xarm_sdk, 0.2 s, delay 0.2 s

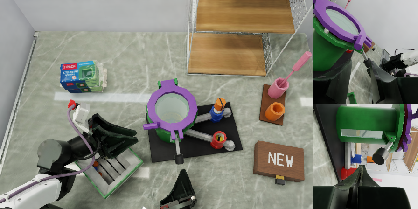R 151 -46 92, 93 35 -7, 6 5 100, 0. L 230 96 197, 44 -89 14, -73 -26 63, 31. Camera 6 -4 869, 43 5 -90, 5 -100 -3
right.set_servo_cartesian([150.8, -45.9, 92.1, 94.0, 1.4, 110.7])
right.set_gripper_position(0)
left.set_servo_cartesian([229.7, 96.0, 196.6, 77.8, -49.5, 35.9])
left.set_gripper_position(312)

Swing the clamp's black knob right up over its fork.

right.set_servo_cartesian([163.4, -39.0, 92.9, 94.2, 0.6, 111.8])
left.set_servo_cartesian([230.2, 95.9, 194.7, 78.3, -49.2, 35.5])
left.set_gripper_position(317)
